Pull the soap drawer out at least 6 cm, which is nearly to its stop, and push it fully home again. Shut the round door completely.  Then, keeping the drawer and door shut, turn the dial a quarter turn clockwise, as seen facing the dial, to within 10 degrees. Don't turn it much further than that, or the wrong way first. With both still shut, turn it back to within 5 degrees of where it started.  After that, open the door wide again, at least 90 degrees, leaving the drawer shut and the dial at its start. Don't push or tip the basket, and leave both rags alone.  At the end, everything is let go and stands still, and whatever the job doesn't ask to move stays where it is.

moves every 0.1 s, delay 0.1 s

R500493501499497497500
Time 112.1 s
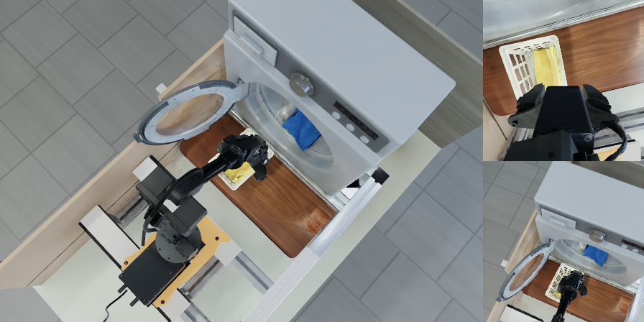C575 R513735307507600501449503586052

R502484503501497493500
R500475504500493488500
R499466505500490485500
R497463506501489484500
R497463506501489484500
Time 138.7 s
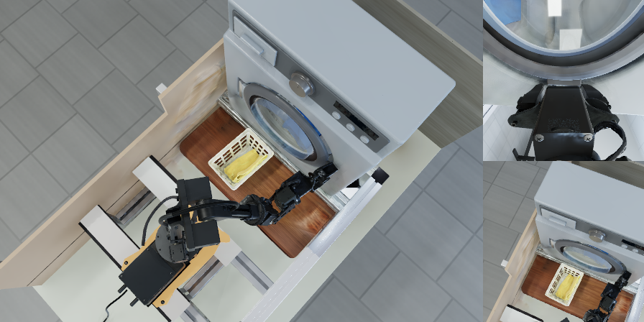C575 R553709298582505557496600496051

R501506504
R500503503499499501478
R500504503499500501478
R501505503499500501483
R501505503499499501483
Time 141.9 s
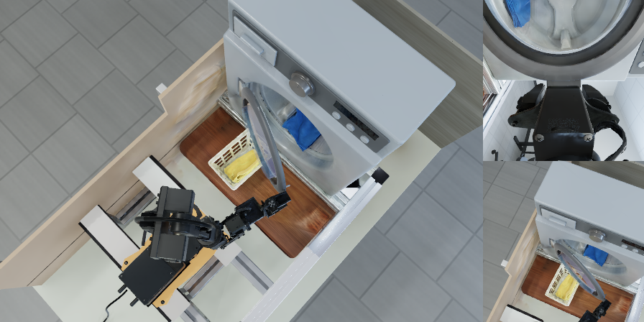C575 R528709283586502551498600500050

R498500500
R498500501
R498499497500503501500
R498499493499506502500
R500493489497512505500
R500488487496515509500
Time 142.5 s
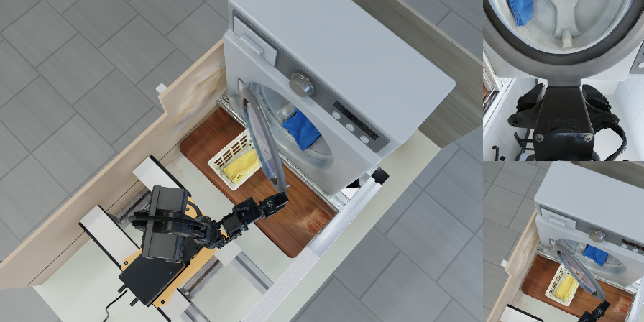C575 R527709282589506546495600497051

R499475495495512510479
R500463504494509509479
R502453510495505508483
R501453515497501510493
R502458517496499512495
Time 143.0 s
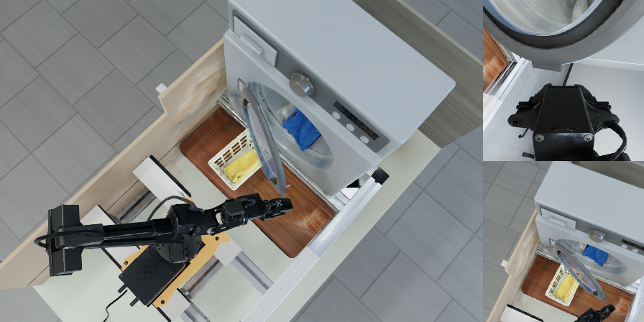C575 R528700278591537521465593488026

R503462522495495513500
R503466526495492514475
R504469528495490515476
R505477529495490516490
R505481528495491516500
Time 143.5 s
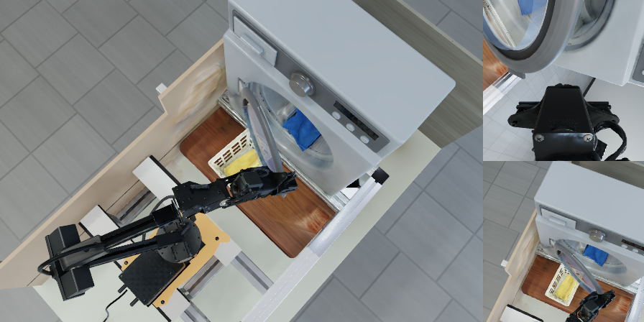C575 R529683287576561522444579474000

R506491528495490517500
R507498528495490517500
R505508525494491517500
R503513524493492517500
R496519519493493517500
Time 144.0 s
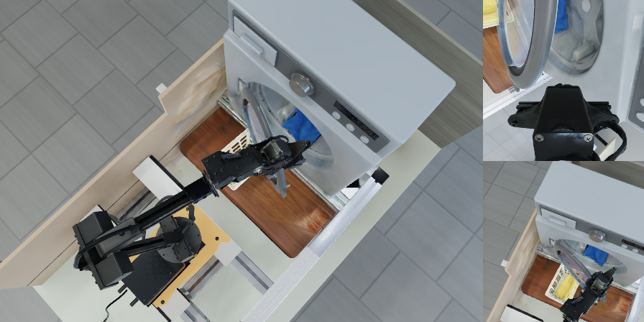C575 R532682298551583523429556458000

R492522515494493516500
R484516508497495512500
R479509502499497508500
R471503497502499504500
R464501494503500503500
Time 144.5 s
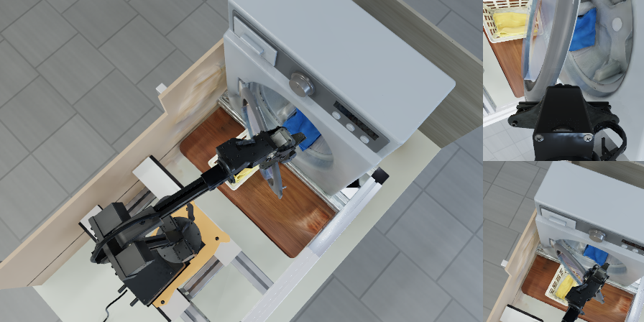C575 R527690301532593519423537448000

R461498495504500503500
R460498497504499503500
R463499499504499503500
R463499502503495503500
R461499505503492503500
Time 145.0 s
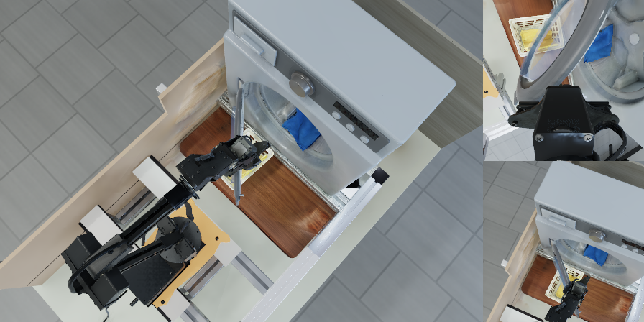C575 R509690299528593523421536450000

R459499506503491503500
R459499509503489503500
R460499512502486503500
R461499513502484503500
R462500516501485503500
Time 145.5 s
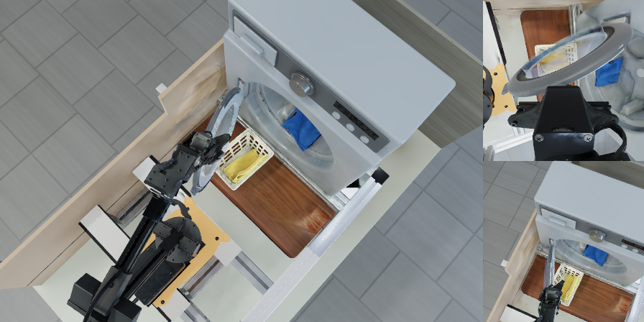C575 R491689303520593531427535441000

R463500518501486503500
R466500518501486503500
R479500512500491502500
R484499513500494502500
R485498515501496502500
